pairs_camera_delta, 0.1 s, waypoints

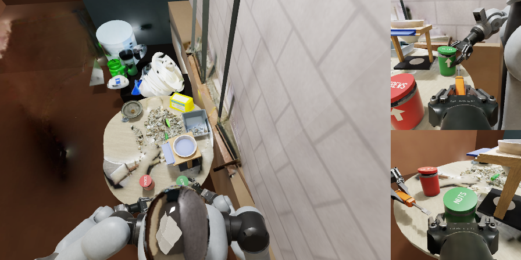R -79 317 1219, -72 -22 66, 57 -73 37, 71. L -201 399 1161, 84 -11 53, 37 83 -42, 22. Camera 1281, 1 -45 -89

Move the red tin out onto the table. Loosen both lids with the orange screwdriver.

R: rotation rx=-0.3 ry=+0.0 rz=+0.1 grip=-42 | L: position x=+0 y=+9 z=+18 rotation rx=-0.1 ry=+2.5 rz=+5.9 grip=-22
